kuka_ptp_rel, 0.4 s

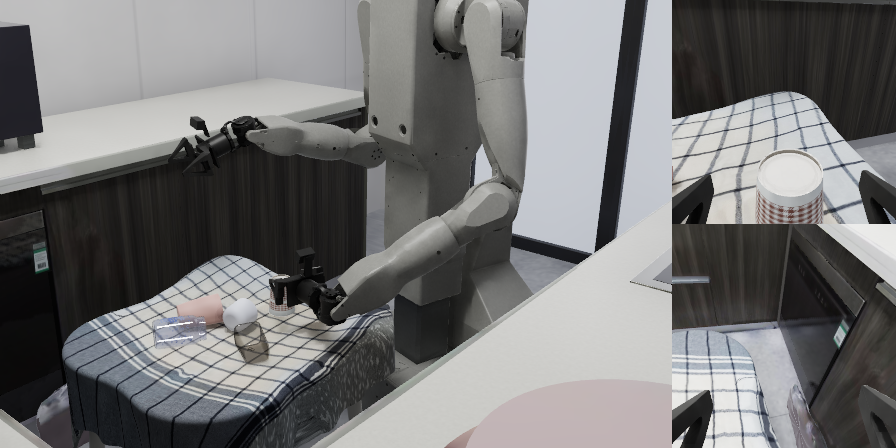R joints 10 -13 -6 114 -5 -34 5, 585 -319 347, 94 -1 -33, 3 -99 13, 89. L joints 8 20 -32 -62 23 -29 71, 448 6 112, 0 -100 -2, -100 0 0, 89. Torso joints -389. Base. Camera 1323 1554 904, -52 -78 -34, -83 55 0

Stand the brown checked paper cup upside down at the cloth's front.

R: GRIP(89.4)
L: PTP_REL {A1 -1.66, A2 3.57, A3 1.47, A4 -6.32, A5 1.24, A6 3.17, A7 0.01}
L: GRIP(90.0)
